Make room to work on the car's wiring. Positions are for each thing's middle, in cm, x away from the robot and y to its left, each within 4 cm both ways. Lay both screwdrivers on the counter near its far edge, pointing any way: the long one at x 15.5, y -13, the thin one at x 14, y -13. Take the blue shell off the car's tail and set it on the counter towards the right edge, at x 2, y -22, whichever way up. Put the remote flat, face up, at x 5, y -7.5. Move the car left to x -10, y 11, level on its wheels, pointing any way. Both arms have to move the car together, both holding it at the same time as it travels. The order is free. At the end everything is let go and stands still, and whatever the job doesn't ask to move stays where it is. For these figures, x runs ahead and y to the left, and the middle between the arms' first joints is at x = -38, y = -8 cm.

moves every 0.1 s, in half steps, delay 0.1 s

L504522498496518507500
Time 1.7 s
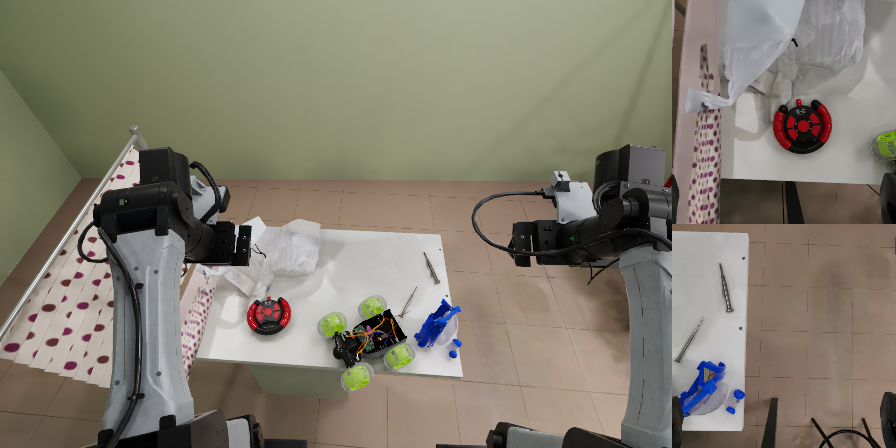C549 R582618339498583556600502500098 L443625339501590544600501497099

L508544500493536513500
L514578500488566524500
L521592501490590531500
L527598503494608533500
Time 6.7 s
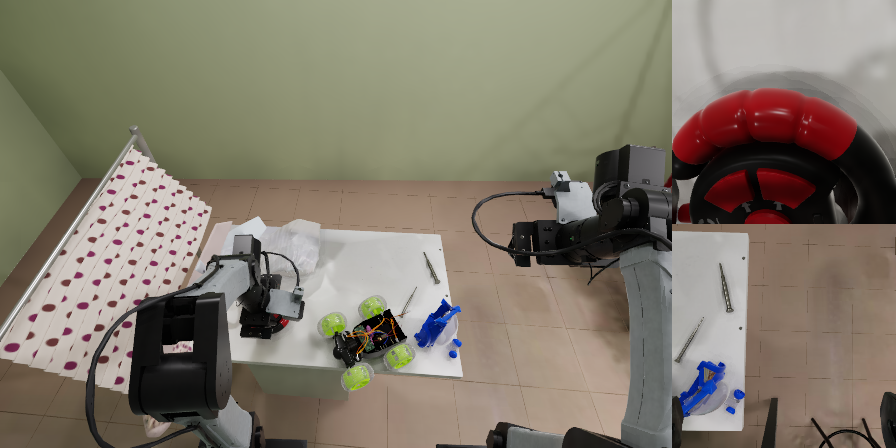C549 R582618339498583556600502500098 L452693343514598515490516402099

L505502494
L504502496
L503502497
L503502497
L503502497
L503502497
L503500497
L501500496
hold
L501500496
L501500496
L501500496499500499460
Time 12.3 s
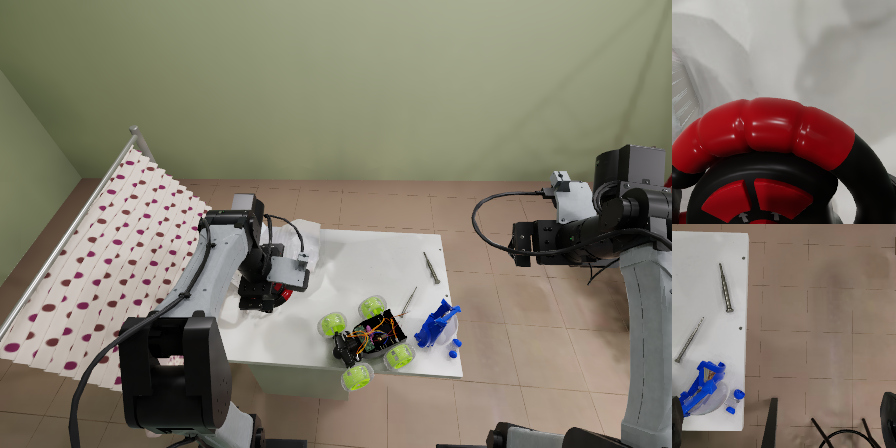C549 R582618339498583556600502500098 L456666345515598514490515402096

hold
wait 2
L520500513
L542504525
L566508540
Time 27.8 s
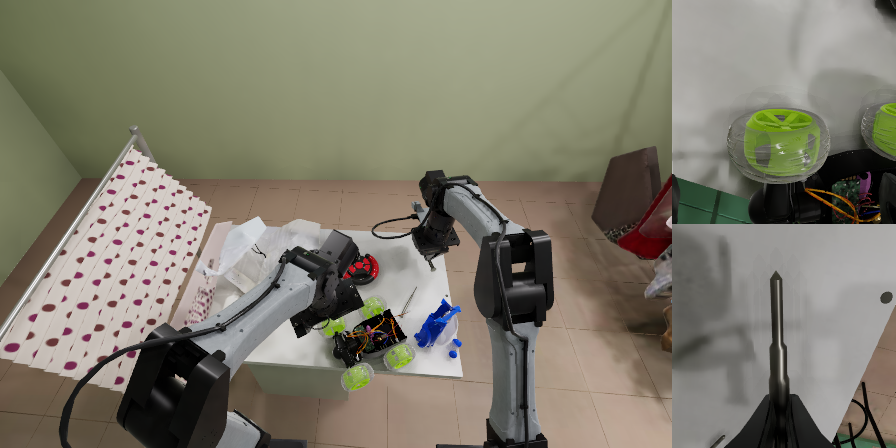C549 R552684383494599510598504521008 L491673333506598518591487538098

R498492490493500499493
R498492490493500499493
R498492490493500499493
R498492490
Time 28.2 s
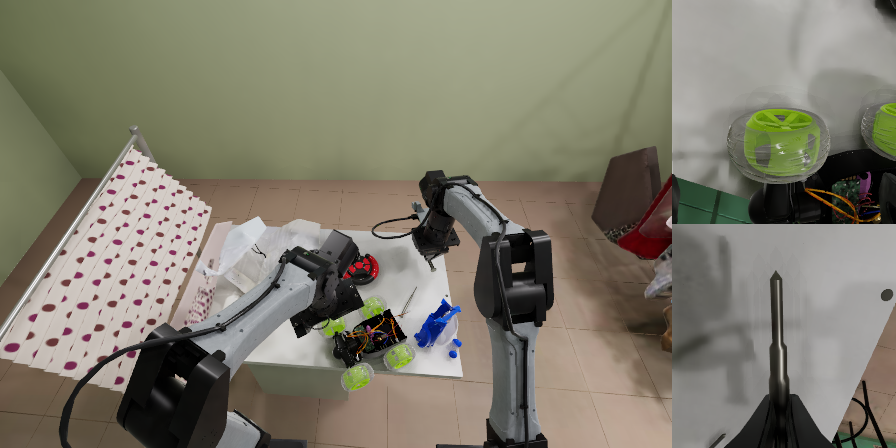C549 R552684383494599510598504520008 L491673333506598518591487538098

R498492490
R500494492
R500496492
R498496493
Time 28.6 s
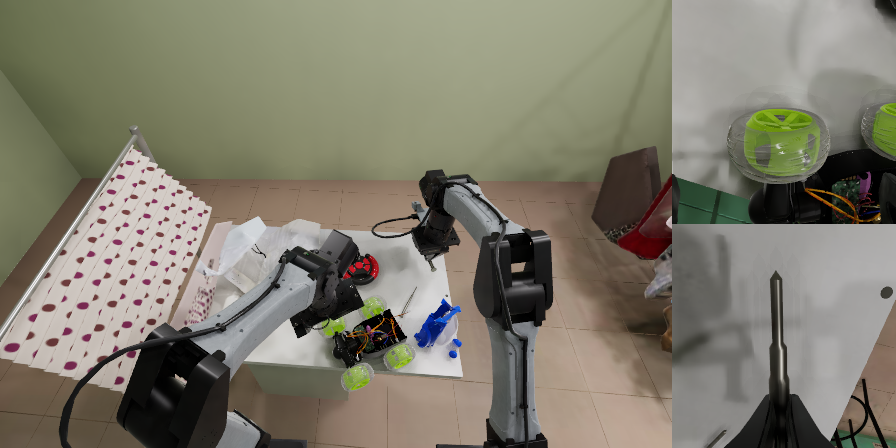C549 R552683383494599509598504520008 L491673333506598518591487538098

R498496493
R498494493
R498494493
R498496493
R498494493
R498494493
R498496493
R498496493
R490494502501486499492
R481496509504472498493
R467496524511448497493
R456496538517428494492
R451494553524416492492
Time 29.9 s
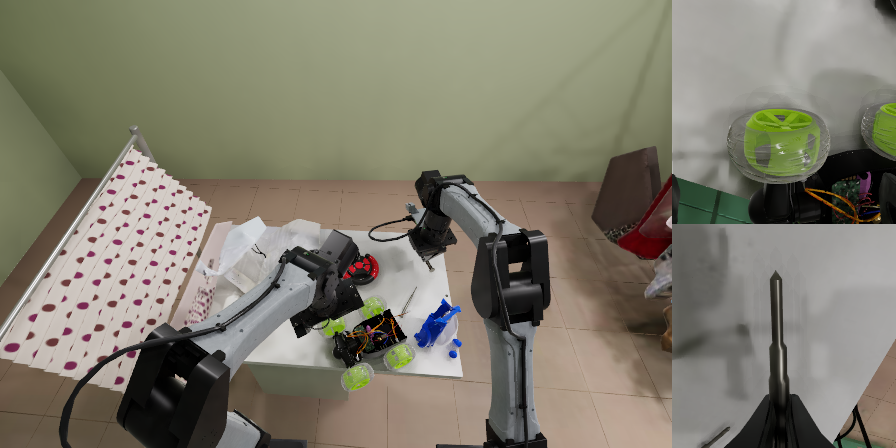C549 R548684383493599508593504537008 L491673333506598519591487538098

R450494563527410489492
R453492565531408485492
R456492568531406482492
R454492567532406480492
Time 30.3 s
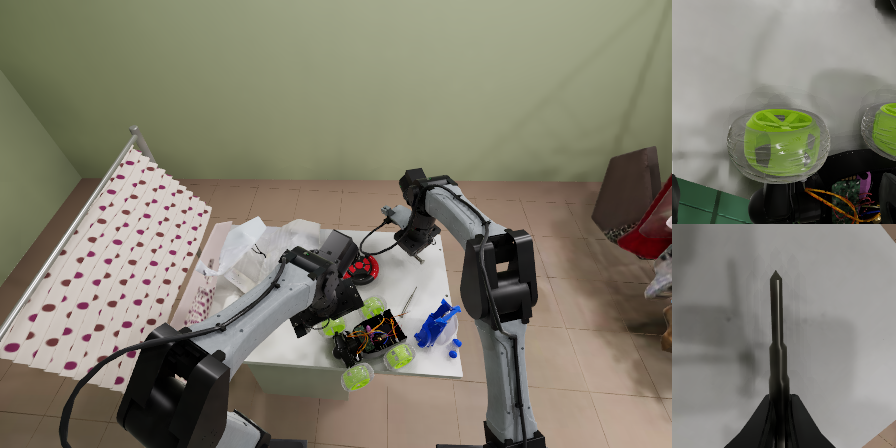C549 R539684389491599514569496572008 L491673333506598519591487538098

R453490571532406478492
R454492570532408475492
R456492568533410473492
R464500559530424476492
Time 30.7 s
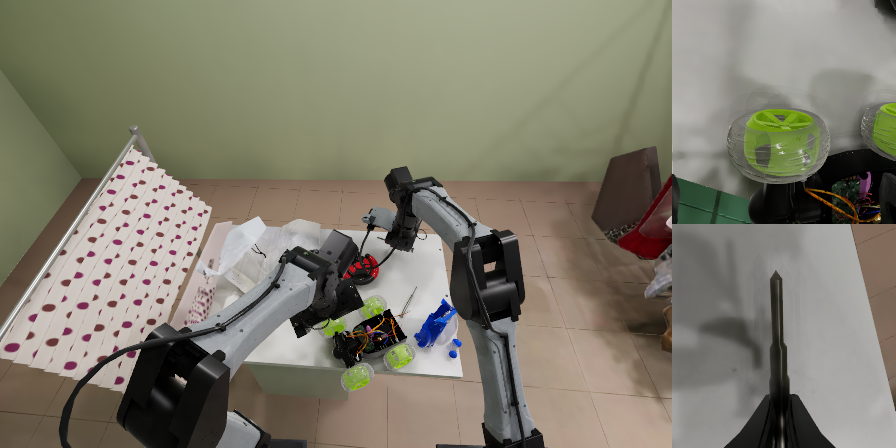C549 R531685396491597521531482593008 L491673333506598519591487538098

R472504553525440479493
R479520546519462485493
R484536540514478491492
R487540534511488494492
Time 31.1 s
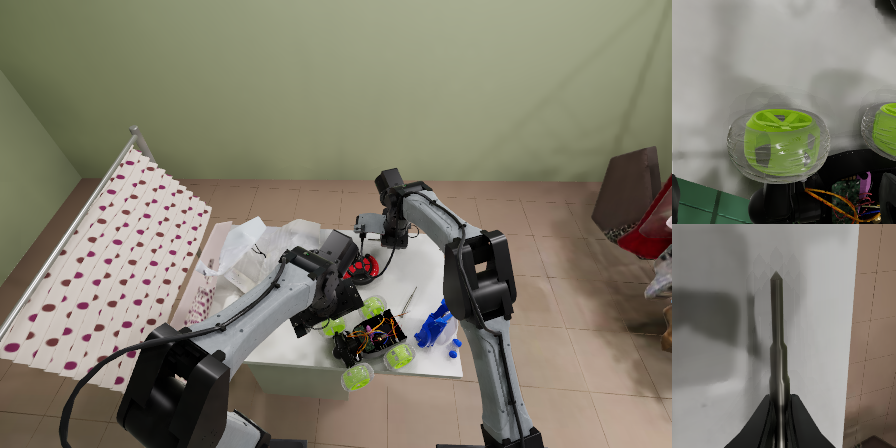C549 R527688399492596525507475597008 L491673333506598519591487538098

R488542530511492497492
R491526524510494498493
R494514519508496497492
R496514513506496497492
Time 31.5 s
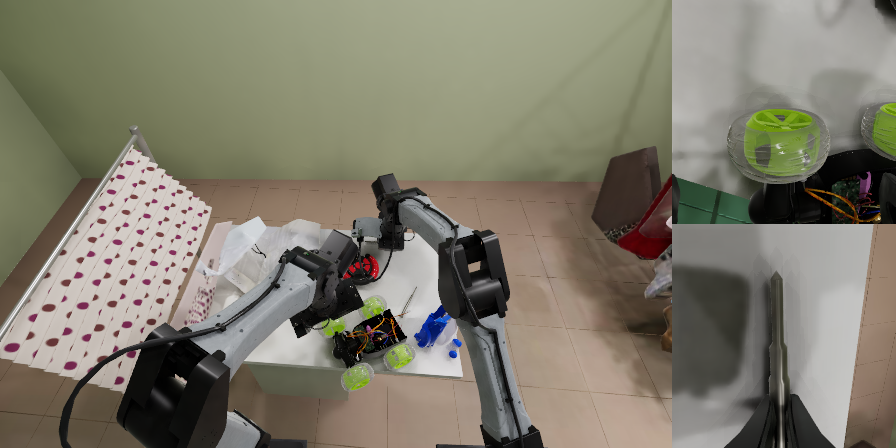C549 R526692402491596528506472596008 L491673333506598519591487538098

R499514510503496497492
R497514509
R499514507
R499512507
R499512507
R499514507
R499514507
R499514507
R499512507
R499514507
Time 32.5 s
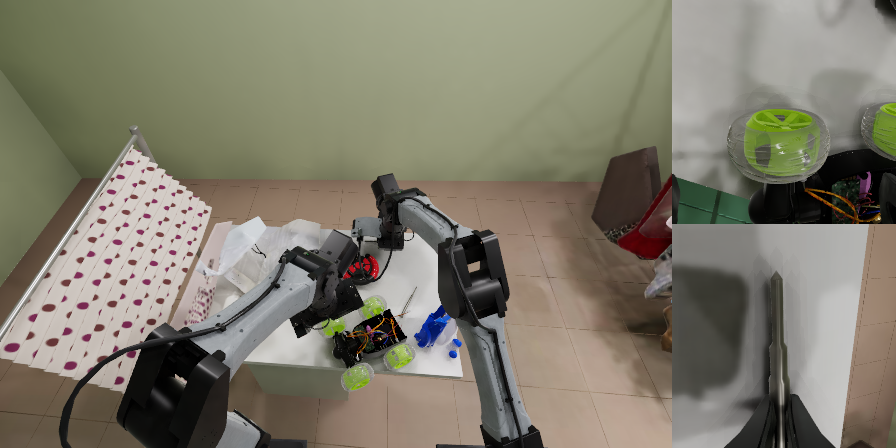C549 R525692402492595529505472596008 L491673333506598519591487538098

R499512507
R499512507
R500512506
R500512506503498497514
R500512506503498497514
